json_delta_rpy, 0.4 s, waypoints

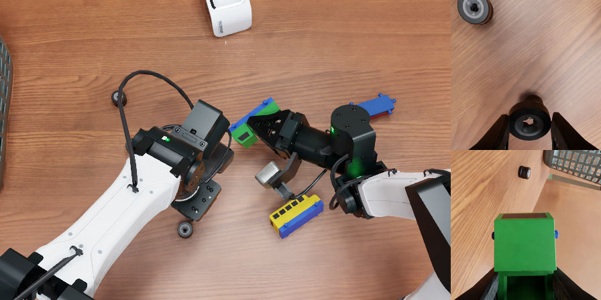R 354 -20 108, 51 82 -28, -1 33 94, 32. L 225 97 99, 3 -8 -100, -61 -79 4, 27. Camera 24 60 916, 33 -3 -94, -4 -100 2

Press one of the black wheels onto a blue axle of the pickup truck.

{"right": {"position": {"x": -3.9, "y": 4.0, "z": -0.9}, "rotation": {"roll": 1.4, "pitch": 0.6, "yaw": 1.4}, "grip": 0.00}, "left": {"position": {"x": 93.7, "y": -44.2, "z": 63.2}, "rotation": {"roll": -12.3, "pitch": -5.0, "yaw": -6.6}, "grip": 0.25}}
